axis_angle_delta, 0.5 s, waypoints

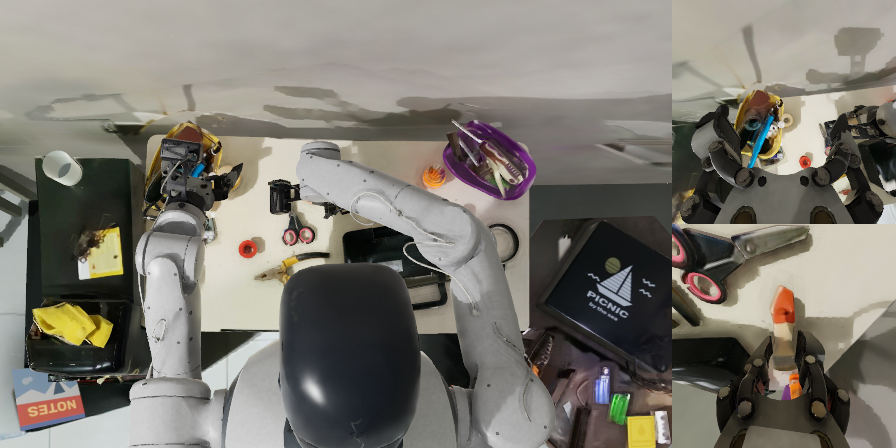R 430 5 32, 1 -9 -100, 100 2 1, 32. L 457 242 247, 81 -13 -57, -14 -99 2, 121. Camera 81 5 1758, 17 0 -99, -1 -100 0

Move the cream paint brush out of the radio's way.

right position: -0.5 0.2 -1.7; rotation: 0.19 0.77 -0.61 0.9; gripper: 5.1
